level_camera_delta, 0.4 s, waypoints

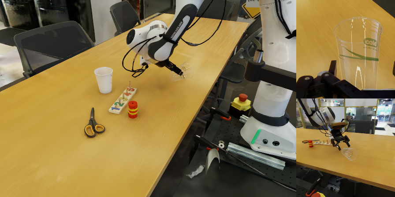R 152 524 1079, 66 64 39, 50 2 -87, 85. Camera 587, 0 54 84, 100 0 0

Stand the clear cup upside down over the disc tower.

R501503507502502492501
